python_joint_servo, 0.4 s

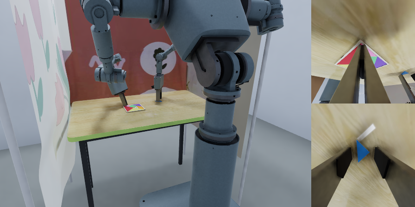R joints 19 99 144 32 -73 55 -13, 571 -66 22, 0 1 -100, 83 -56 0, 49. L joints -163 -99 111 -63 -23 103 -72, 534 200 22, -23 -25 -94, 72 -69 1, 0. Camera -698 445 448, 88 -34 -32, -36 -93 0
right.servo_j([0.329, 1.724, 2.517, 0.557, -1.276, 0.956, -0.235])
right.gripper.move(0.049)
left.servo_j([-2.842, -1.724, 1.931, -1.106, -0.409, 1.801, -1.250])
left.gripper.move(0.000)

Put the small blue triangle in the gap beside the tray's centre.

right.servo_j([0.312, 1.738, 2.520, 0.515, -1.271, 0.978, -0.277])
right.gripper.move(0.050)
